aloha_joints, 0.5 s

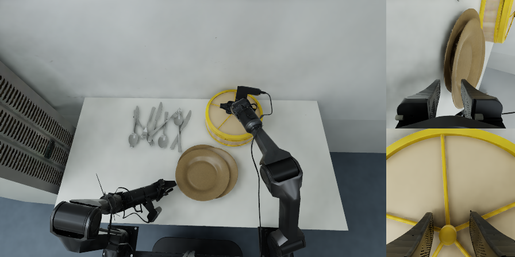R joints 20 125 -104 -20 48 40, 529 -167 116, 50 -7 -86, -17 -98 -2, 34. L joints -8 92 -8 62 -54 72, 194 107 64, 37 -77 -52, 32 -42 85, 31. Camera 12 -1 990, 43 2 -90, 1 -100 -2
[-0.135, 1.598, -0.132, 1.078, -0.938, 1.250, 0.31, 0.349, 2.184, -1.810, -0.342, 0.832, 0.696, 0.34]

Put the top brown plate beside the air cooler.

[-0.135, 1.598, -0.132, 1.078, -0.938, 1.250, 0.30, 0.306, 2.001, -1.699, -0.167, 0.905, 0.540, 0.34]
